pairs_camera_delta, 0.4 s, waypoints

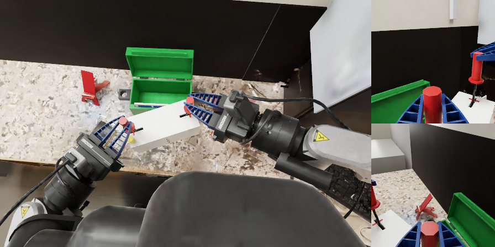R 14 -51 576, -87 -38 32, 46 -86 23, 18. L -145 0 579, 62 -78 10, 78 60 -17, 19. Camera 914, 0 -26 -97

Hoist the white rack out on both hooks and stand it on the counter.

R: position x=+10 y=+19 z=+14 rotation rx=-0.6 ry=-0.6 rz=-1.9 grip=-18 | L: position x=+11 y=+26 z=+11 rotation rx=-0.3 ry=-0.3 rz=-2.0 grip=-19
